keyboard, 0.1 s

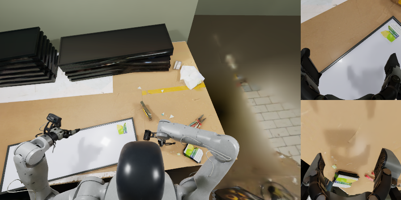R 76 1062 233, 0 100 -1, 18 0 98, 98. L -487 871 278, 33 58 74, 92 -2 -40, 121. Camera 1129, 0 89 46, 100 0 0

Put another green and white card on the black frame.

R> d14 s6 e2
